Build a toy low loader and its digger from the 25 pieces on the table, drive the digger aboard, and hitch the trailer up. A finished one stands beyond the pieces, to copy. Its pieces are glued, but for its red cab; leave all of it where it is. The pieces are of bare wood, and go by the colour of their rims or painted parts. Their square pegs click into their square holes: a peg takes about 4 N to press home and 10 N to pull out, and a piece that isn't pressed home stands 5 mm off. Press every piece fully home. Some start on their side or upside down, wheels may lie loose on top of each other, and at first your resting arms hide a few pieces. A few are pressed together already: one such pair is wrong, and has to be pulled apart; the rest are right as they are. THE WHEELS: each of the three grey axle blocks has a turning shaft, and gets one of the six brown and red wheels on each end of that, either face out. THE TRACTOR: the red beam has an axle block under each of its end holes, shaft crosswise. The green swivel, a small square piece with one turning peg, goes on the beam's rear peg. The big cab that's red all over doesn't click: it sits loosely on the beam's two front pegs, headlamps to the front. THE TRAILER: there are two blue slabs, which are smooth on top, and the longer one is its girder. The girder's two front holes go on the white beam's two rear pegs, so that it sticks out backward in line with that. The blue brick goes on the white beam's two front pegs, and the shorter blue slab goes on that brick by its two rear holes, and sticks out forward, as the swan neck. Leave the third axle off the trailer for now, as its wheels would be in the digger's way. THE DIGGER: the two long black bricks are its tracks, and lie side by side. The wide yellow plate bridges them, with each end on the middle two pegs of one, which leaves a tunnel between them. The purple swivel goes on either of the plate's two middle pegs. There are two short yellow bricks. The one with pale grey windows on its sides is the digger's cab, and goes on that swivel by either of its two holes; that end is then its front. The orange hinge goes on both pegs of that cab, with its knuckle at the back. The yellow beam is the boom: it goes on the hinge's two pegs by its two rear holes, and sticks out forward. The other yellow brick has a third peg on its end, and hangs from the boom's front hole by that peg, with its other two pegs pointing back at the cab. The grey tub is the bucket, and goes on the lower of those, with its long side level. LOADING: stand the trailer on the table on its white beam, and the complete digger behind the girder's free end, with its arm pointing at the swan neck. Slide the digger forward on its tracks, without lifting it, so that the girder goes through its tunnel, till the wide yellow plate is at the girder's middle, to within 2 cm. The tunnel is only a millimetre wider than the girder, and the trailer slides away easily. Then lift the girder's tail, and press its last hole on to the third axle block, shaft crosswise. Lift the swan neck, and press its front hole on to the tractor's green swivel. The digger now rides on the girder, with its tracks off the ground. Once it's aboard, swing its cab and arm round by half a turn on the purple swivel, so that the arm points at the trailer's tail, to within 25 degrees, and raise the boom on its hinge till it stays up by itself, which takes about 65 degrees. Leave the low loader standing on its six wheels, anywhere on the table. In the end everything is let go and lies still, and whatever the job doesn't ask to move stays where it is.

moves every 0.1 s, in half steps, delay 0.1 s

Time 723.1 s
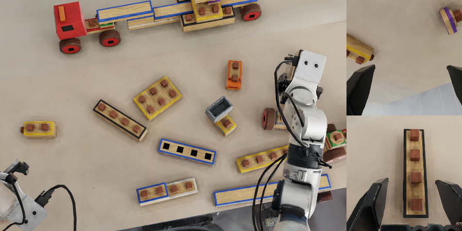C572 R573720346523573564595498469055e558694275 L418709286473592528431502427080e428655229

R512492501504506502500
R510492501504504502500
R510494501504504504500
R510494501504504504500
R515500506506504503500
R517506508506506503500
R521510510506506501500
